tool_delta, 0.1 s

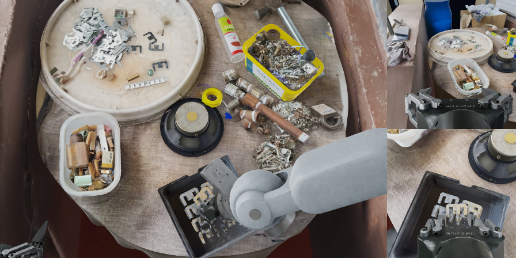R 31 998 245, -25 94 24, 70 0 72, 43. L -319 829 174, 15 57 81, 98 1 -19, 102. Camera 1024, 0 92 39, 100 0 0

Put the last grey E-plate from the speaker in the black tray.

R502500498500500500512
